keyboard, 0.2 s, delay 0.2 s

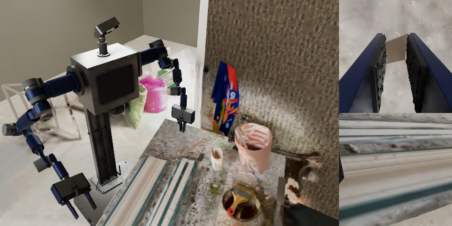R -378 1121 859, 60 42 -68, -64 -25 -72, 86. L 89 1249 1625, -1 100 -1, -84 0 54, 15. Base. Head 25 50. Camera 1290, 0 56 83, 100 0 0

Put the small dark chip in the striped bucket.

L> d8 r21 s3 q3 x4
